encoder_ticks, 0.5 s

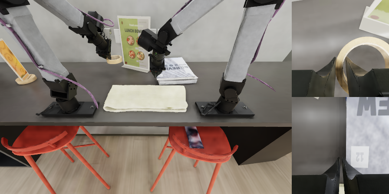R joints 60 98 57 -25 32 52, 235 -46 42, 63 4 -77, 2 -100 -3, 4. L joints -13 83 46 -5 -4 -4, 373 245 91, 74 -9 -66, -13 -99 0, 16. Camera -328 2 343, 77 1 -64, 1 -100 0
2731,3162,2692,1767,2409,2641,4,1901,2996,2576,1996,1997,2006,16

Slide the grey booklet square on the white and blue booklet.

2711,3124,2649,1773,2400,2615,3,1876,2948,2582,1956,1981,1985,0
